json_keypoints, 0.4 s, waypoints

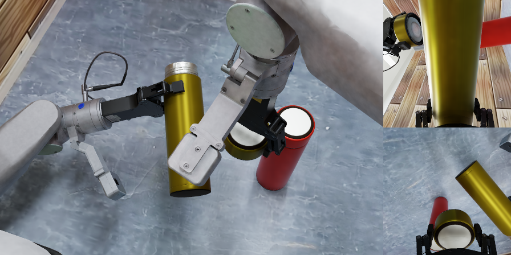R 390 -106 302, 1 1 -100, 34 94 1, 68. L 479 17 207, 37 -89 27, 26 -18 -95, 65. Camera 85 -114 865, 46 13 -88, 28 -96 1
{"right": {"points": [389.4, -106.9, 422.0, 375.2, -147.2, 301.6, 405.1, -64.8, 302.4]}, "left": {"points": [434.1, 124.0, 175.0, 489.7, 9.8, 166.3, 467.5, 24.8, 247.5]}}

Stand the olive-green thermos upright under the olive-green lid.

{"right": {"points": [389.5, -107.0, 422.0, 382.3, -128.0, 301.8, 398.3, -84.0, 302.3]}, "left": {"points": [439.1, 114.6, 173.2, 486.3, 2.7, 184.3, 463.6, 5.5, 221.9]}}
